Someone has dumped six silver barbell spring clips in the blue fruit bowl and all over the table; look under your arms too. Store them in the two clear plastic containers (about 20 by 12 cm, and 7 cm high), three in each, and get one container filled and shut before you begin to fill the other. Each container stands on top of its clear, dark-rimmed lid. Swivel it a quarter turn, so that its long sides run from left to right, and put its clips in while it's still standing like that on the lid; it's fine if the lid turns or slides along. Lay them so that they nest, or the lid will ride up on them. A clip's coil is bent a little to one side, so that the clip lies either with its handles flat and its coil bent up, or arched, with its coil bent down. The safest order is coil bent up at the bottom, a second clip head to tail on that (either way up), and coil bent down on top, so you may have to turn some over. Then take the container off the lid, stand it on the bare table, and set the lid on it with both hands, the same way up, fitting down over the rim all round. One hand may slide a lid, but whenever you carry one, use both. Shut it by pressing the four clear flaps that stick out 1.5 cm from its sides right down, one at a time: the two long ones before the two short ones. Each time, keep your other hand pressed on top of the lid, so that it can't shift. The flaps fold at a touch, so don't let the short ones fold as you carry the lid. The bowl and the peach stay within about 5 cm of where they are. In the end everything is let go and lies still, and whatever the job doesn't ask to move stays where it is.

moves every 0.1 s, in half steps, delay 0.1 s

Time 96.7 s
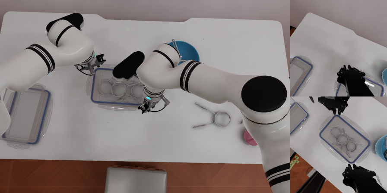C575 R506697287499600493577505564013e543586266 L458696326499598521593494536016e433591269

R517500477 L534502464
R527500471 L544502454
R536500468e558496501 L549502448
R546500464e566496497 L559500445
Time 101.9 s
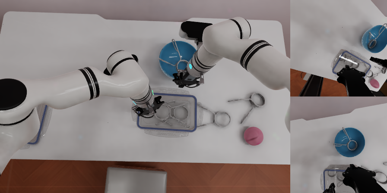C575 R532691306488599497599512493000e562584265 L508694284523597493588482544000e446592267

R500500494 L492500508
R500500494 L494500506
R500500496 L496500504
hold
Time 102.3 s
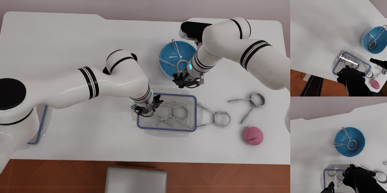C575 R532691305488599497599512493000e562584265 L507694285522597494588483544000e446592267

hold
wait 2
L500506498498502502500
L500510494
L502512490
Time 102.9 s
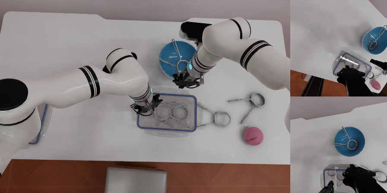C575 R532692305488599497599512493000e562584265 L507694286521597494588483544000e446592267

L502510492
L500510498
L502506498
L502504498
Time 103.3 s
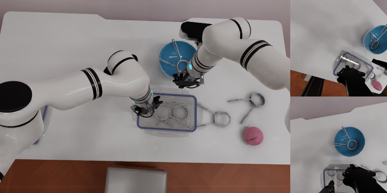C575 R532691305488599497599512493000e562584265 L507696285521597493588484544000e447593266

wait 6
L502502498
L502504498
L502504498
L502504498
L502504498
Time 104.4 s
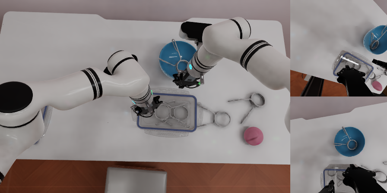C575 R532691305488599497599512493000e561585265 L507696285521597493588484544000e448593266

L502504498
L502504498
L502504498
L502504498
L502504498
R506520494498500494500 L502504498
R510540490498502490500 L502504498
R501542480498502492500 L502504498
R493532480 L502504498
R495520478 L502504498
